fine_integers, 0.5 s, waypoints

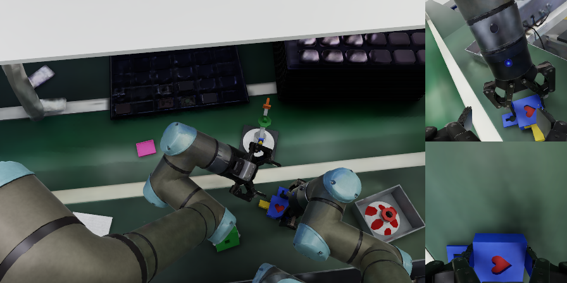R 313 -228 18, 10 22 -97, -91 42 0, 63. L 363 -182 147, -17 -75 -64, -79 49 -37, 82. Camera 72 2 1024, 43 -5 -90, -11 -99 0
31265,-22829,1849,-15734,24660,1952,6256,36272,-18209,14655,10138,-22366,9263,8238

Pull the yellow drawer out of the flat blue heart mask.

31276,-22819,1844,-15743,24674,1952,5252,34855,-14312,4546,12816,-19966,5728,8239
